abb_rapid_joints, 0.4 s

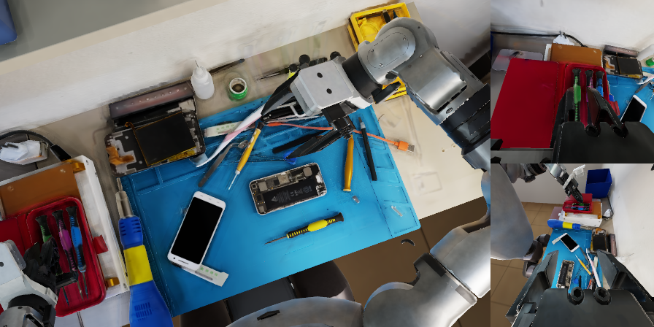R joints -97 -82 83 6 72 7 79, 256 -94 253, -15 81 -57, 99 17 -3, 59. L joints 22 63 41 -30 -98 58 21, 234 268 121, 71 -10 -69, 2 -99 16, 19. Camera 131 -5 867, 16 -6 -99, -32 -95 0
T_ROB_R: MoveAbsJ [-96.6,-81.7,82.6,6.3,72.0,7.1,78.8], vmax, fine, tool0;
T_ROB_R: g_MoveTo 59.4;
T_ROB_L: MoveAbsJ [22.1,63.3,40.5,-30.4,-98.5,58.0,21.4], vmax, fine, tool0;
T_ROB_L: g_MoveTo 18.6;

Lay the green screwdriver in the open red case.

T_ROB_R: g_MoveTo 59.6;
T_ROB_L: MoveAbsJ [24.7,59.4,51.8,-34.3,-96.4,63.6,15.8], vmax, fine, tool0;
T_ROB_L: g_MoveTo 58.5;
